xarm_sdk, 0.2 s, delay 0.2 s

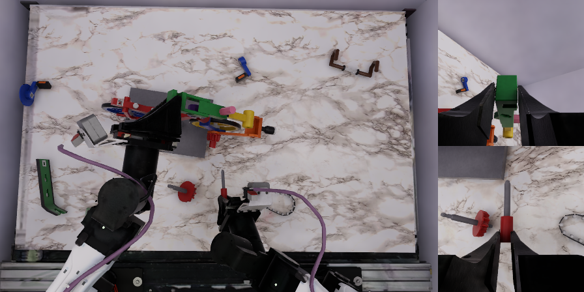R 233 -24 116, 76 24 -61, 0 -93 -36, 14. L 426 86 319, 99 -12 -1, -6 -52 85, 24. Camera 301 0 853, 8 -1 -100, 0 -100 1
right.set_servo_cartesian([232.9, -23.5, 115.9, -149.4, -44.9, -22.5])
right.set_gripper_position(138)
left.set_servo_cartesian([425.6, 86.3, 318.8, 90.6, -31.8, 82.6])
left.set_gripper_position(234)

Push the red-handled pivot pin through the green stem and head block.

right.set_servo_cartesian([263.1, 11.5, 178.7, -120.6, -36.0, -47.0])
right.set_gripper_position(0)
left.set_servo_cartesian([425.6, 86.3, 318.9, 90.5, -31.8, 82.6])
left.set_gripper_position(1)
